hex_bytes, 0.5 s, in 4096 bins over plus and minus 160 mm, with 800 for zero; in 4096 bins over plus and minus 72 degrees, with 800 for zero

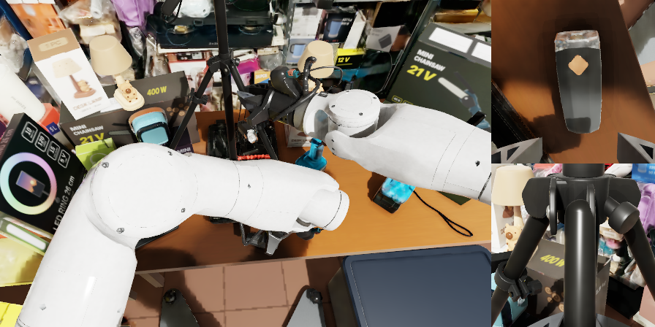R -3 425 476, -73 26 63, 66 0 76, 15. L 47 703 266, -30 95 13, -32 3 -95, 51. Camera 790, 0 82 57, 100 0 0

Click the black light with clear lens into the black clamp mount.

800800800800800800FFF85F80B8387C87EF7EB6C6
